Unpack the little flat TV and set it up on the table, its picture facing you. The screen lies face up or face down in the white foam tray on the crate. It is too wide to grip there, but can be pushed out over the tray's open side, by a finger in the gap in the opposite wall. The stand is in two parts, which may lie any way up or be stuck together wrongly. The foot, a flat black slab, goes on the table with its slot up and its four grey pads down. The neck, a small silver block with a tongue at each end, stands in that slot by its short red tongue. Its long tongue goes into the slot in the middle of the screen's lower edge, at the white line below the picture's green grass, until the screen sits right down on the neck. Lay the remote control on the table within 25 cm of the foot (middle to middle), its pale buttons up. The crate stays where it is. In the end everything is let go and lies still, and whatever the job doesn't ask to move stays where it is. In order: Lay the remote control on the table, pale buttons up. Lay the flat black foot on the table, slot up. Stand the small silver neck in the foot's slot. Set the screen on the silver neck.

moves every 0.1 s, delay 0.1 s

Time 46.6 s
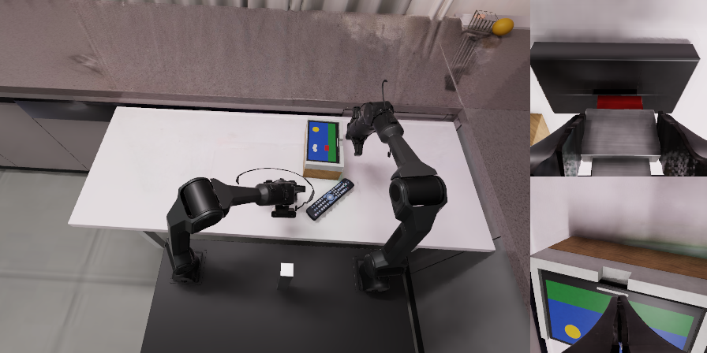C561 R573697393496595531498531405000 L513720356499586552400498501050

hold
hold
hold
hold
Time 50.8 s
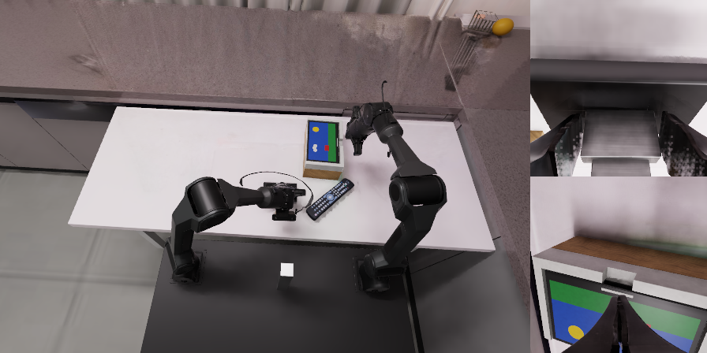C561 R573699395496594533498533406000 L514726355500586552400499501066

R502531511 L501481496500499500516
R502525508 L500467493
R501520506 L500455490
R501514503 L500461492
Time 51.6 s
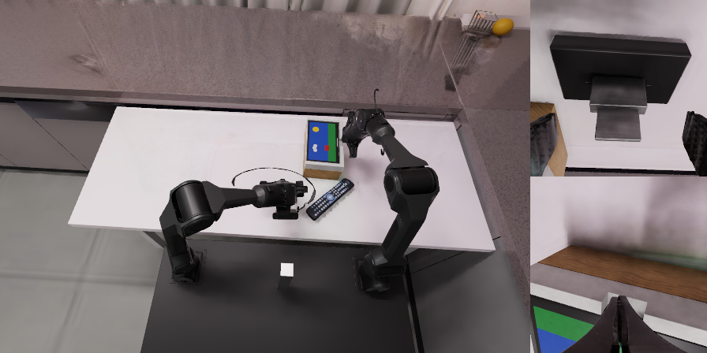C561 R573710399496594533498533405000 L514712352501586551400502498091

R501506500 L495480516499485481500
R501506500 L497483518499484479500
R498505500 L498486517499484477460
R495505500 L498487517499484477460
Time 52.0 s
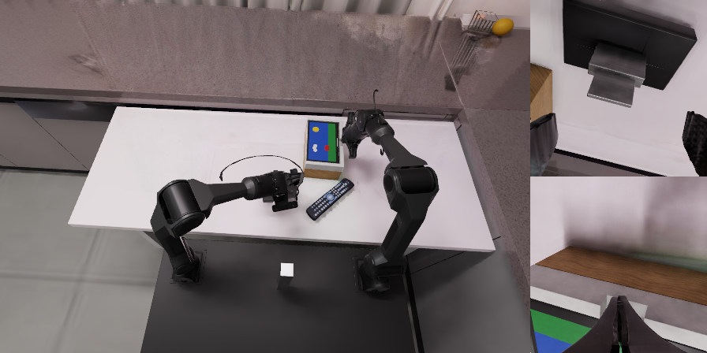C561 R573711399496595532498532405000 L511708357507586550403518482084

R490504500 L500486517500484477460
R486503500 L501486517501484476476
R484502501 L502486517501484476489
R483501502 L502486517501484475500
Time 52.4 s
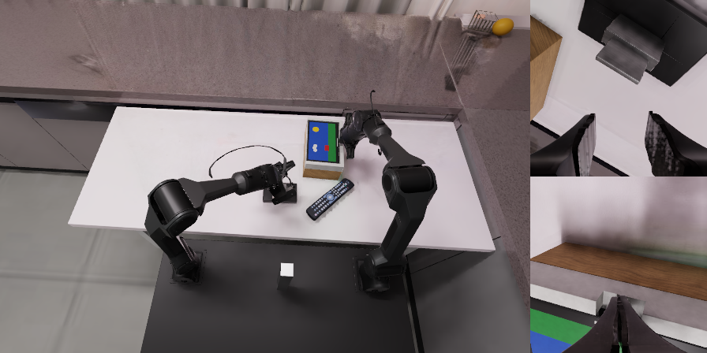C561 R571712399496595531498531405000 L508707362515585551414537464035

R484500503 L503485517501484475500
R483500503 L504485516501484475500
R482501502 L505485516501485475500
R481501501 L506484516501485475500
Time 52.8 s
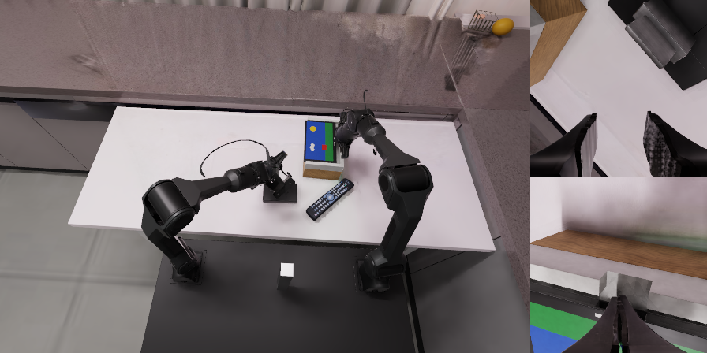C561 R566712400497594533498532405000 L507706366522581554433553448034

R481502500 L506484516500486474500
R482502499 L507484515500486474500
R487502499 L508483514499486473500
R492501498 L509483513499486473500
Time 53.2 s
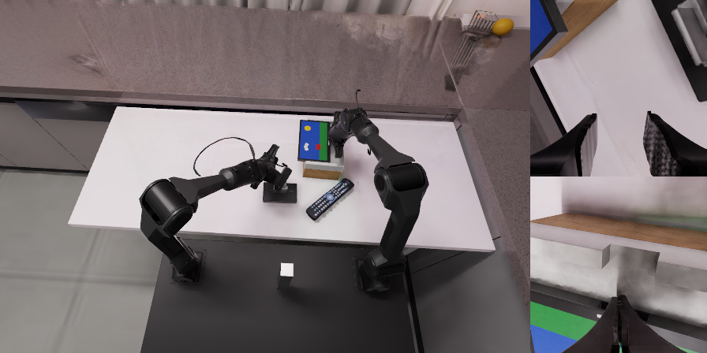C561 R561712401497594533498533406000 L506706370529577557456564437034

R496501498 L509483513498487473500
R497501498 L510483512498488472500
R497501499 L510483512497488472500
R497501498 L511483511496488471500
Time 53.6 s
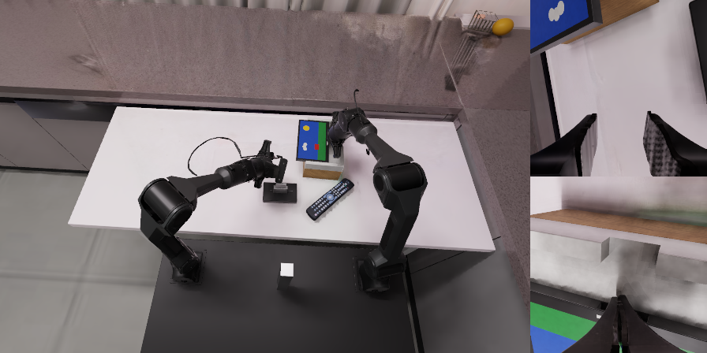C561 R560712401497594533498533405000 L505706373536572559481567429034

R501496499 L511483511496488472500
R504491499 L512484511495488471500
R508482497499501501500 L512485511494488471500
R510474495500501502500 L512486511493489471500
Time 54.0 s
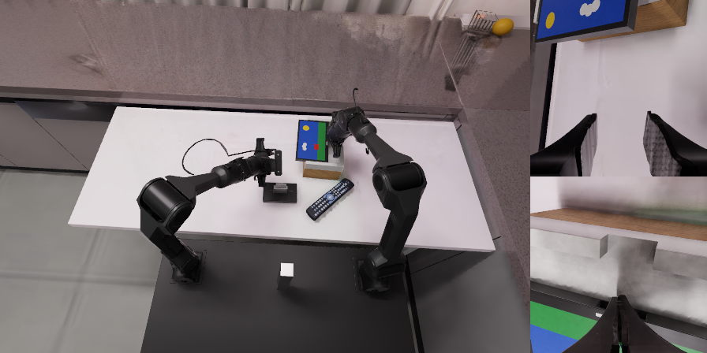C561 R560711400497595531498531405000 L506705375543568560507563423034

R506470486499505508500 L512486510492490471500
R502469479498508513500 L513485509492491472500
R495474471497510517500 L514485508492491472500
R490482464495512520500 L514486507492491471500
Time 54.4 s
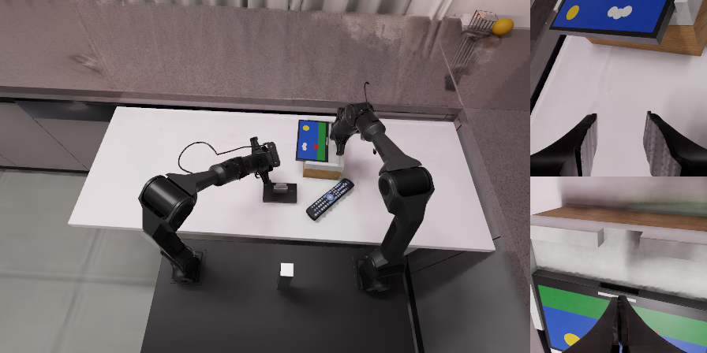C561 R561703396491595530491529405000 L507705378549564559532550420034

R487488462495513522540 L513486507492491471500
R486491462495514522540 L512484508491491471500
R485494464495515523540 L512482509491490471500
R484497465496515523540 L512482509491491470500
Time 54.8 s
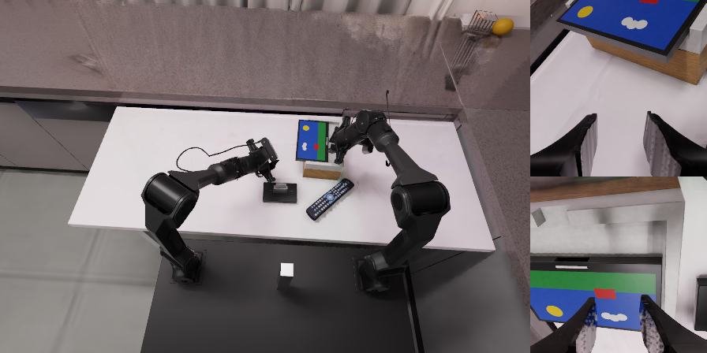C561 R556698383475593528473520406038 L508706378556559558551531419034

R484501466496516523534 L512482509491492471500
R483503467495516523518 L512481509491491470500
R483505468495517523505 L511480509491491470500
R483506468494517524500 L511480509491491470500
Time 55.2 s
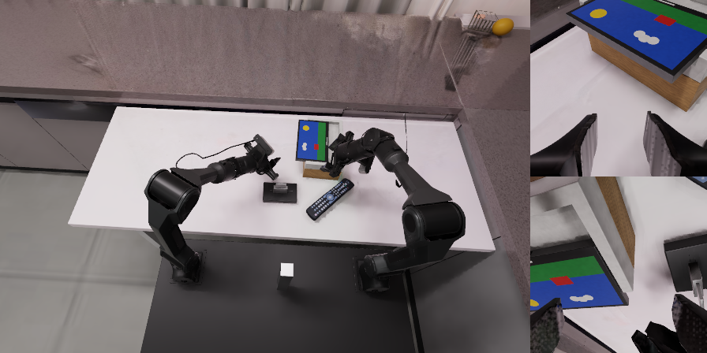C561 R551698371459586529456509411079 L509707379562555556564507423034

R483506467494517524500 L510479511491491470500
R482506468494516523500 L510478512491490470500
R483506468493516523500 L509477512492490470500
R483506468493516523500 L508477512492490470500
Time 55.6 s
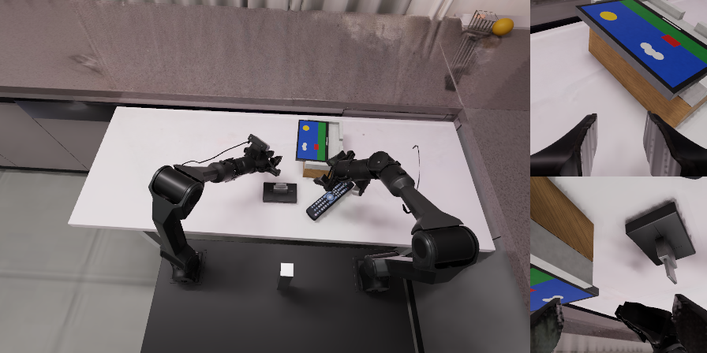C561 R546699359446577535441494420079 L511708380567549555570481431034

R483506467492516523500 L508476513492491470500
R483506466491516523500 L507476514492491469500
R485507466489515524500 L507476514492491469500
R486508466489514524500 L507475515492490470500
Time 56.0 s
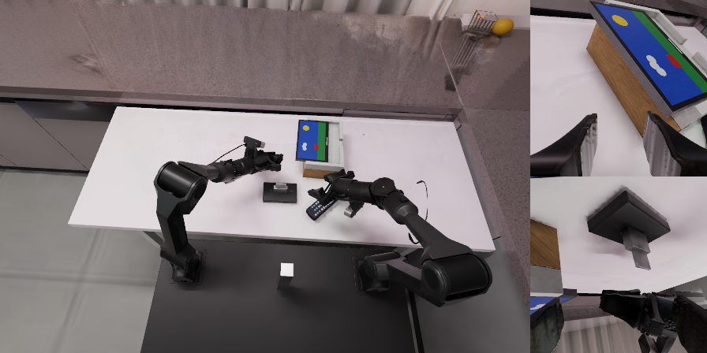C561 R542700348437565542431478431079 L512710381571543555570456444034

R489506477491510517500 L507475515492491470500
R492504490493506511500 L506475516492491470500
R494503497494502507500 L506474517492492470500
R495503498494501505500 L507473518492492470500
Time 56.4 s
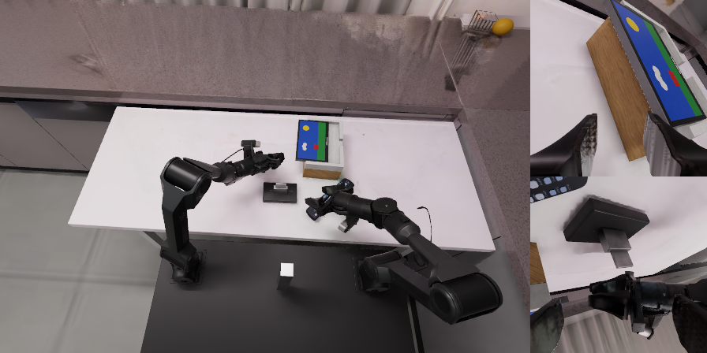C561 R540701341433557547428466439079 L514712382574538555563433460034

R495504497494500505500 L508472520491493471500
R495504497494500505500 L509471521491493471500
R495504497494500504500 L509471521491494471500
R496504498495500502500 L510472519492496471500
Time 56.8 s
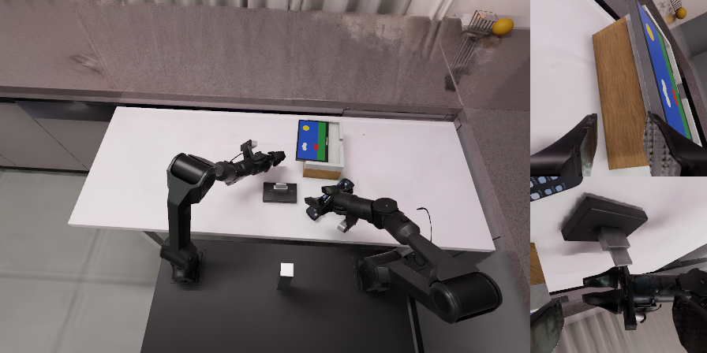C561 R539701341432557547429463441079 L515714385576534555551416481034

R498503498497500501500 L511472518493497472500
R498501498 L512470518494497474500
R498500499 L514469519498497478500
L515467519501498482500
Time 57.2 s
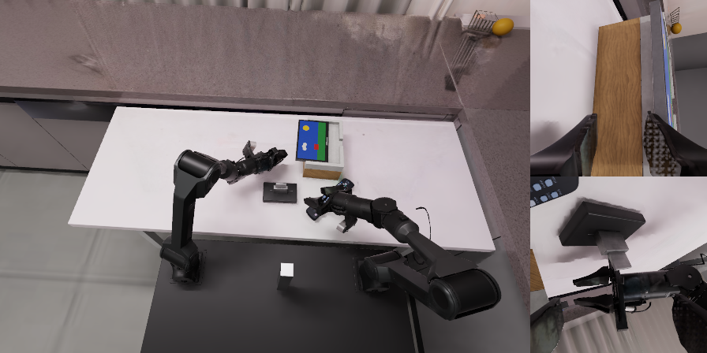C561 R539702341432557545429461442079 L517717387579530553535406500034

L515466517505499485500
L514465516507499487500
L513465514508499488500
L513465514508499489500
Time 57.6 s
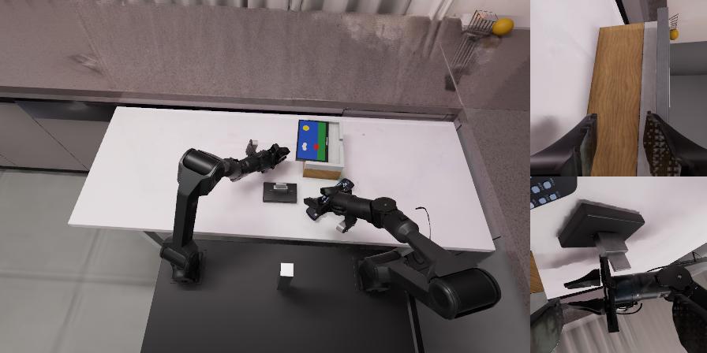C561 R539702341431557545429460442079 L520718390580528552530405506034

L512465514508498490500
L512466515508498490500
L510466514508498490500
L507465513508497490500
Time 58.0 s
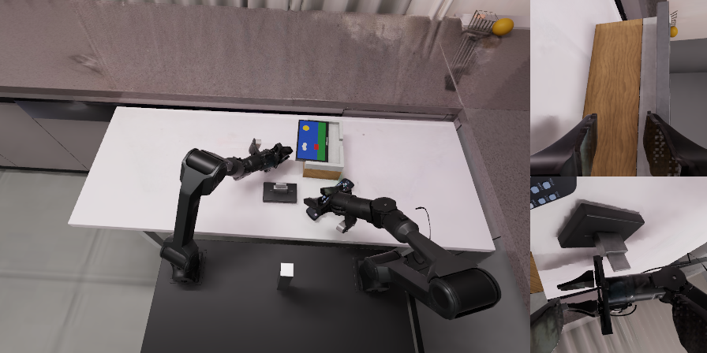C561 R538702341431557545429460442079 L523718391581528551530405505034

L505464512508497490500
L504464512508497490500
L504464512508497490500
L504464512508497489500
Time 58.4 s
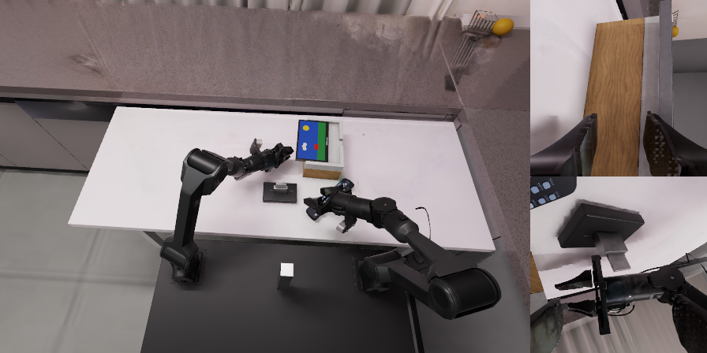C561 R538702341431557545429460442079 L523718392581528552530405505034

L503467509507498490500
L503473505506499493500
L502481502505500496500
L501489501503500498500
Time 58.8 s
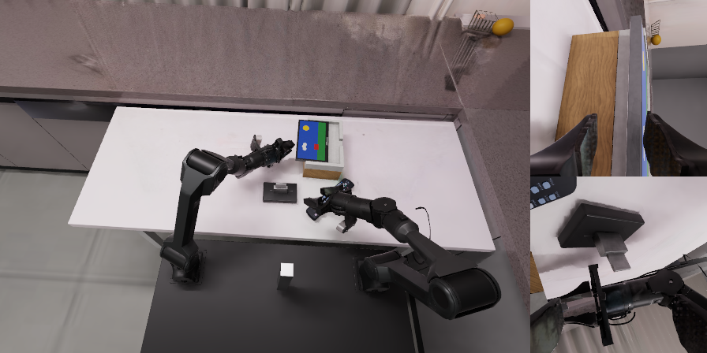C561 R538702341431557545429460442079 L524712395581520555523403501034

L501495500
hold
hold
hold
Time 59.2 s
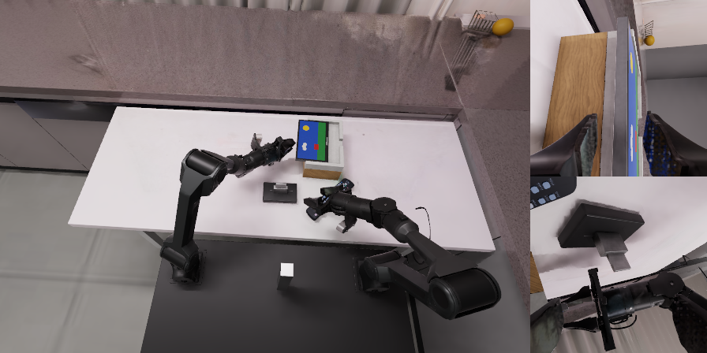C561 R538702341431557545429460442079 L525710395581518555521402500034

hold
L504501502
L509501504
L516502507
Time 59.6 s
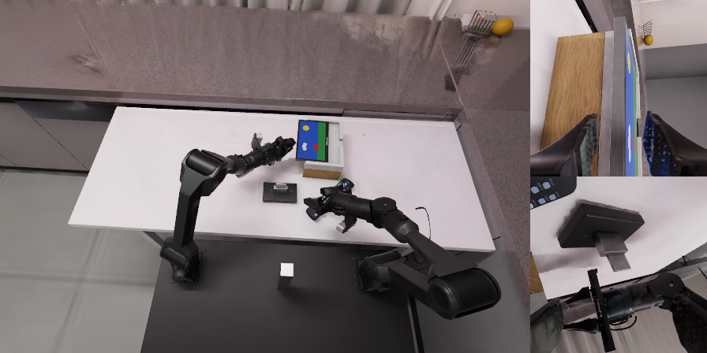C561 R538702341431557545429460442079 L525709395582517555521402498034

L521507510
L520513511497500502500
L517515512497500502500
L515514510496500501500
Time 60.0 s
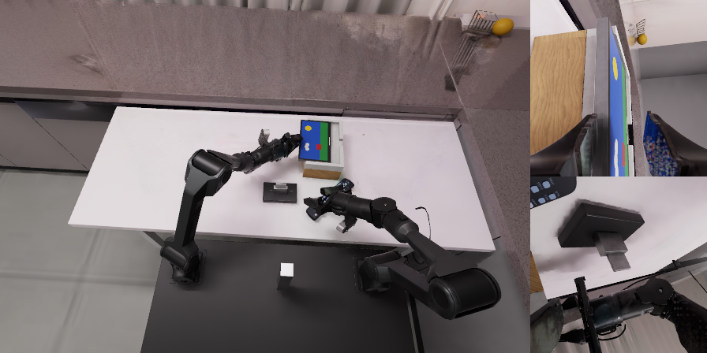C561 R538702341431557545429460442079 L532708398582514555520402496034

L514513509496500501500
L509511506496499501500
L503510504497499502500
L500509502497499502500
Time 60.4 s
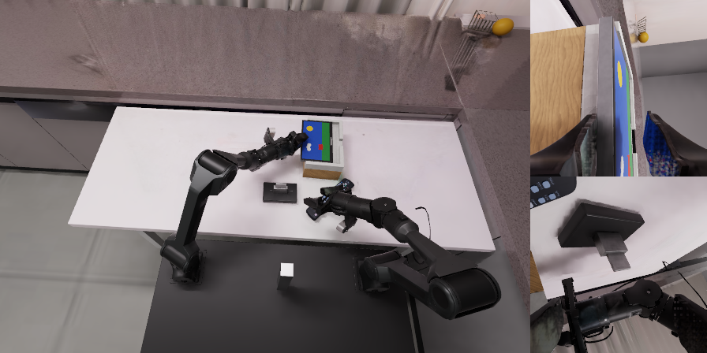C561 R538702341431557545429460442079 L537709401583515554520402496034

L499509502497499501500
L498509501497499501500
L498505501497499501500
L499500501
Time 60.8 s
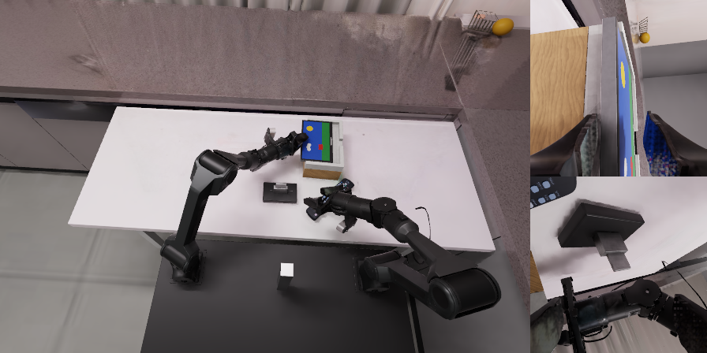C561 R538702341431557545429460442079 L537710401582515555521402497034

L499492501
L499483500
L500483500
L500487499
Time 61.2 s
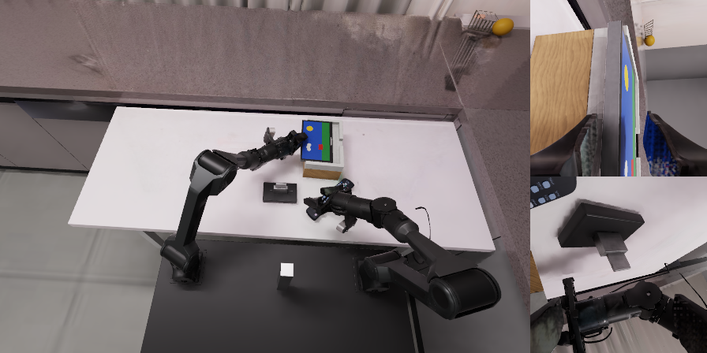C561 R538702341431557545429460442079 L536709401581518555521402500034

L501492499
L501492499
L501491499501501500466
L501492499501501500466
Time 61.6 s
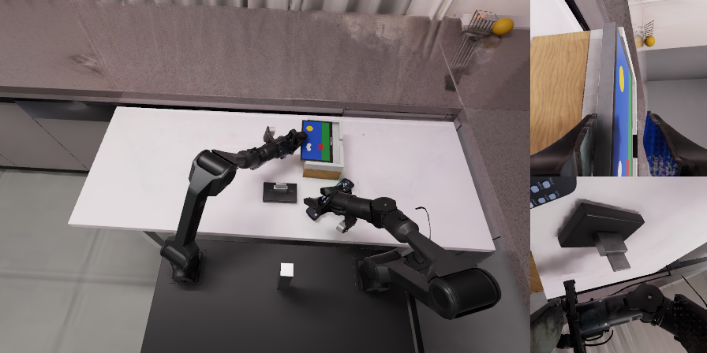C561 R538702341431557545429460442079 L536709401581519555522402500027

L501491499502501499482
L500493500501500499488
L500496500501500499488
L500497500501500499488
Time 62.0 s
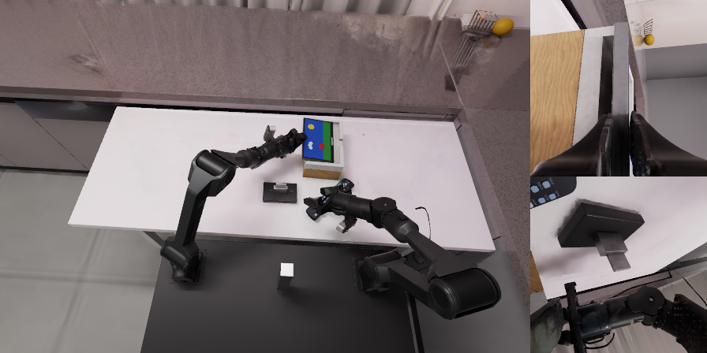C561 R538702341431557545429460442079 L536707401581518555522403499013

hold
hold
hold
hold
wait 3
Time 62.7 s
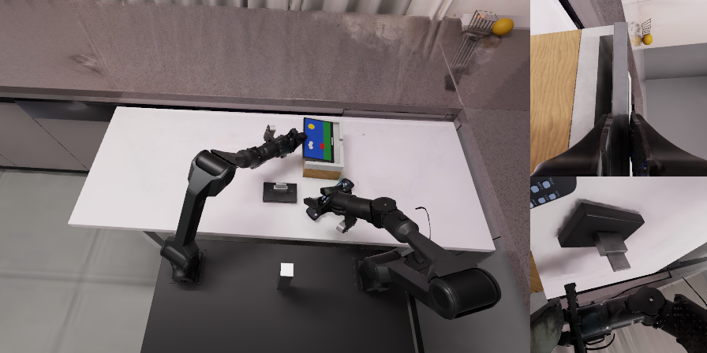C561 R538702341431557545429460442079 L536707401582518555522402499012

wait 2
L498494501
L497489501
L495478500499499501490
L494471498499500503490
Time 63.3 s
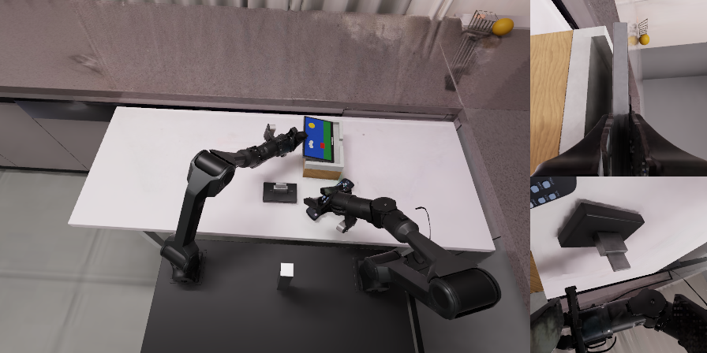C561 R538702341431557545429460442079 L537704401582517555521402498012

L491467492500499508490
L489467486502497512490
L484472481503495517490
L481477478504494521490
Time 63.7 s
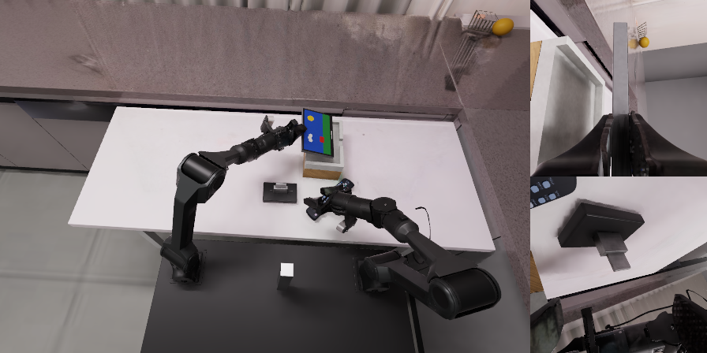C561 R538702341431557545429460442079 L533692399579521557528404497012

L481482476506494524490
L480486477507495526490
L480491479507496526490
L480495480507497526490
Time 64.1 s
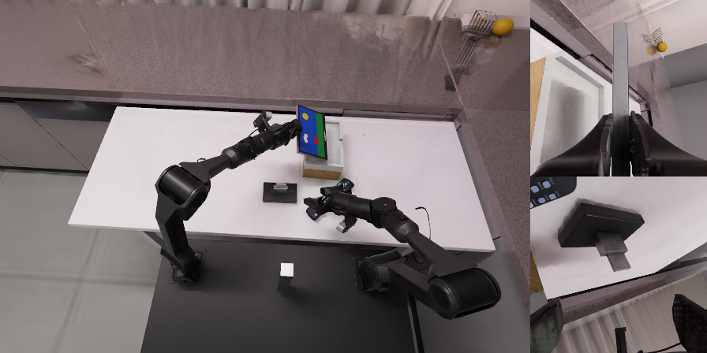C561 R538702341431557545429460442079 L528681391570533564550414490012

L482500480506500527490
L484504480505503528490
L486507482504505528490
L487509483504507528490
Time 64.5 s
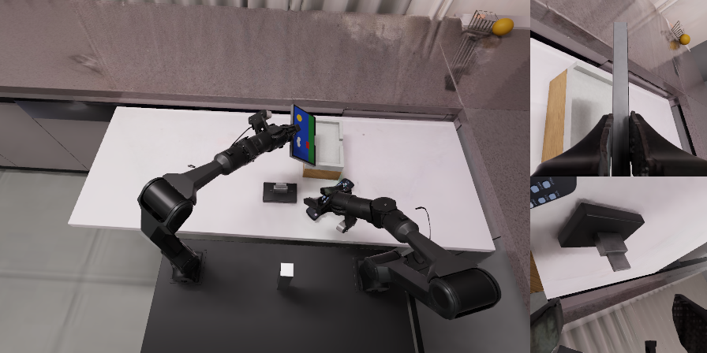C561 R538702341431557545429460442079 L522675384561542567569430482012

L489510484504509528490
L492509485504511527490
L495508486504513526490
L495508487504515525490
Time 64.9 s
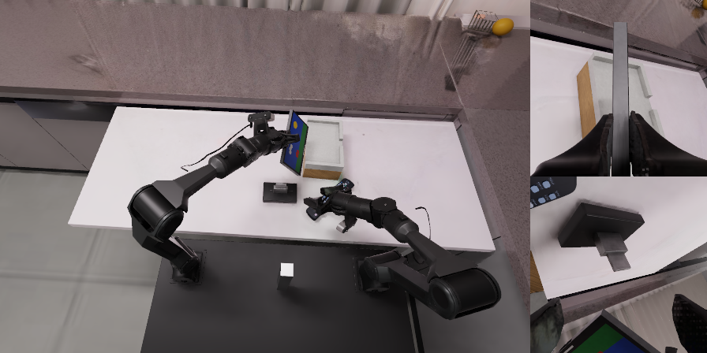C561 R538702341431557545429460442079 L518675378555554564582451471012

L496509487503516525490
L496510487502517524490
L496511488502517523490
L495512488502518523490
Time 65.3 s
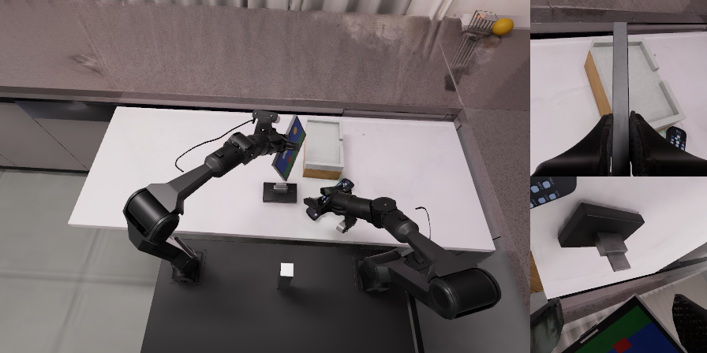C561 R538702341431557545429460442079 L516673373553562557584470454012

L495513489502519522490
L495514489501520521490
L495514489501521520490
L495514489500522519490
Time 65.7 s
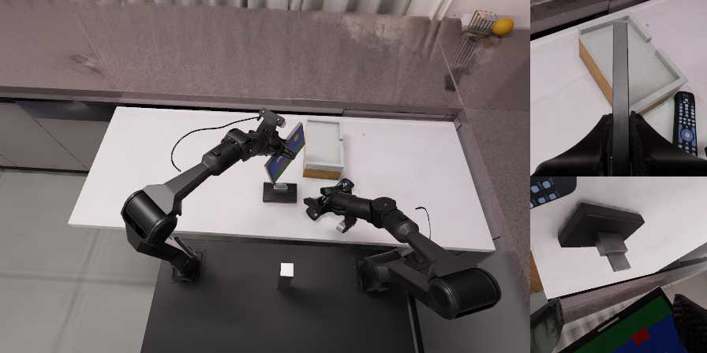C561 R538702341431557545429460442079 L515673368553569549576487436012

L495515488500522518490
L496516487499523517490
L496518486498524515490
L497518486497525514490
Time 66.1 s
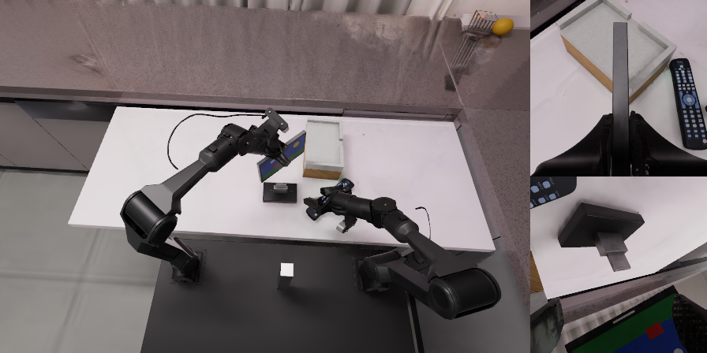C561 R538702341431557545429460442079 L514672364554575539559500419012

L499520485496526511490
L501521484496526510490
L503524484495527508490
L504526483494527506490
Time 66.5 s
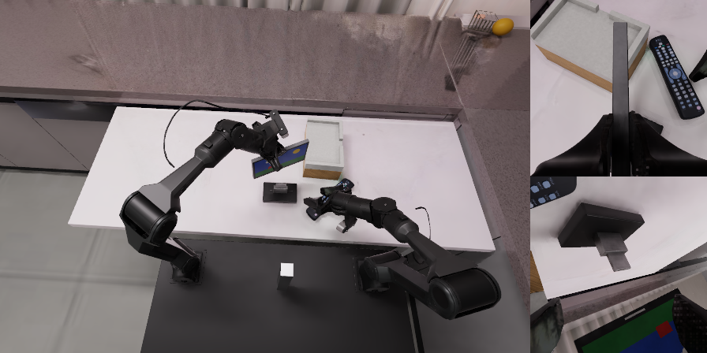C561 R538702341431557545429460442079 L513671361557577528536507407012

L506527484493527504490
L507526483493527502490
L508527485491523501490
L508528486490520501490
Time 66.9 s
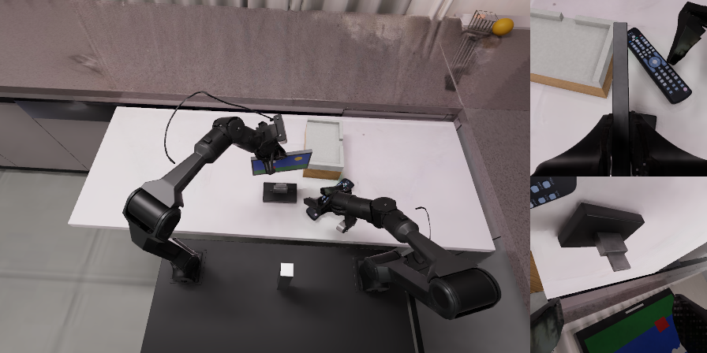C561 R538702341431557545429460442079 L514673358562577515512510401012

L507531489488515502490
L506532490487512504490
L504528490487509504490
L503522488488507503490
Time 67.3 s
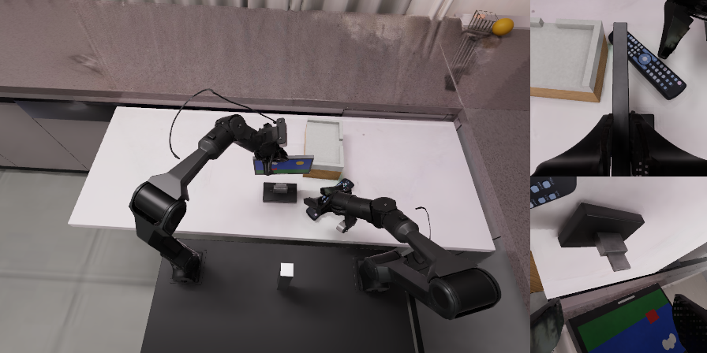C561 R538702341431557545429460442079 L515678359564577507501509400012

L502518487488506502490
L502517486488506502490
L502517486488506502490
L502517486488506502490
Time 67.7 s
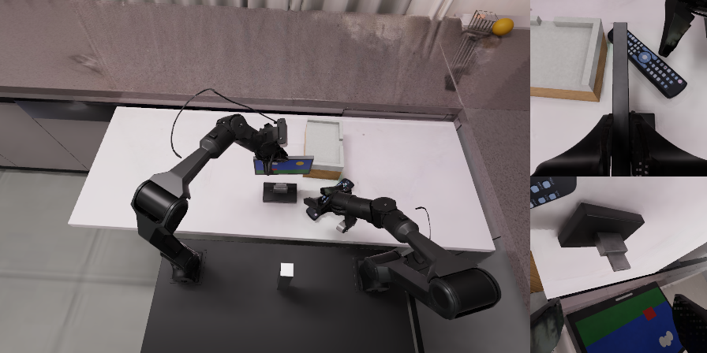C561 R538702341431557545429460442079 L515679359563577506500508400012

L502514487490505502490
L500509489493504502490
L500504491496503501490
L500502494497502501490
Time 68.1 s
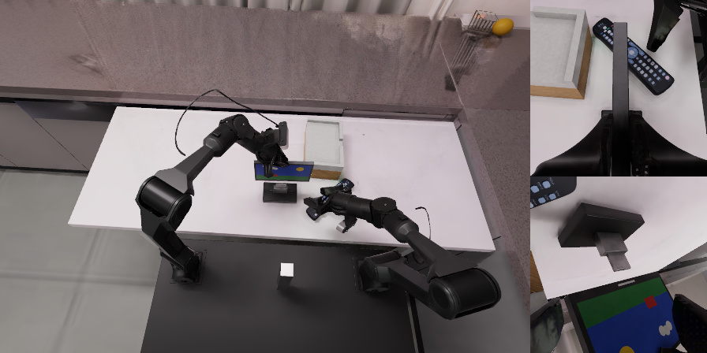C561 R538702341431557545429460442079 L516682357562578498497500400012

L500501497
L500501498
hold
hold
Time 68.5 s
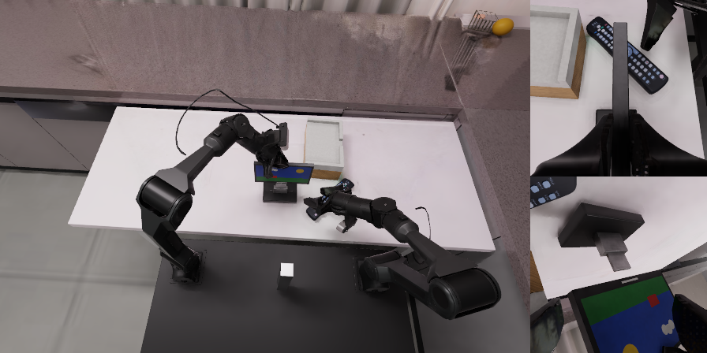C561 R538702341431557545429460442079 L516683356562579496495499400012

hold
L499502500
L499503500
L498506500
L498508500
L498509500
L498507501
L499504502
L499503503
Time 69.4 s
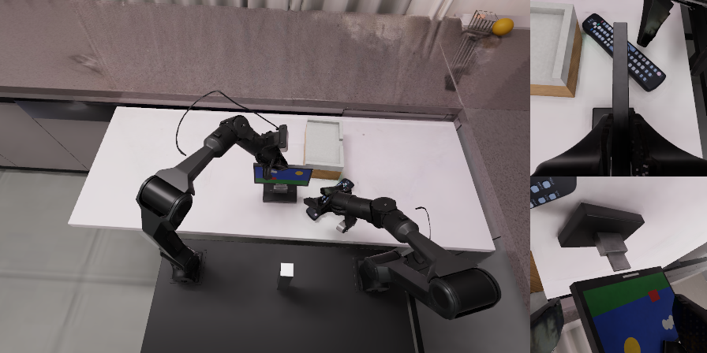C561 R538702341431557545429460442079 L515684355561579494494498400012

L499503503
L499503503
L499502502
hold
